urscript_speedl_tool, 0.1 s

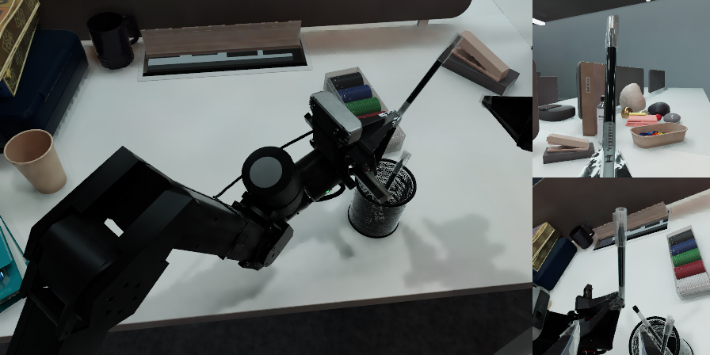R 250 316 344, -53 31 79, 79 53 32, 37. L 164 404 414, 81 -35 47, 51 1 -86, 7. Camera 605, 0 79 62, 100 0 0

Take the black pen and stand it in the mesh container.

speedl(in_tool([0.017, 0.002, 0.078, 0.01, -0.43, 0.00]), a=5) # right
rq_move(151) # right
speedl(in_tool([0.000, 0.000, 0.000, 0.00, 0.00, 0.00]), a=5) # left
rq_move(255) # left
